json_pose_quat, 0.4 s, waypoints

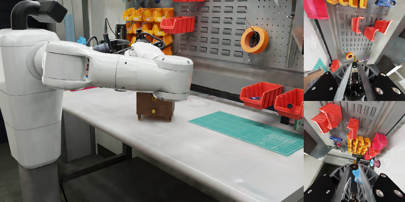R 536 82 316, 71 70 7, 19 -10 -98, 23. L 507 138 306, 84 -50 22, -19 10 98, 18. Camera -434 -978 471, 67 69 -28, 72 -70 0
{"right": {"position": [0.536, 0.082, 0.316], "rotation": [0.642, -0.654, 0.198, -0.350], "gripper": 0.023}, "left": {"position": [0.507, 0.138, 0.306], "rotation": [0.675, 0.546, 0.307, 0.389], "gripper": 0.018}}

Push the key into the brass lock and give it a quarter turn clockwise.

{"right": {"position": [0.513, 0.047, 0.288], "rotation": [0.556, -0.690, 0.040, -0.462], "gripper": 0.000}, "left": {"position": [0.500, 0.160, 0.286], "rotation": [0.611, 0.666, 0.141, 0.405]}}
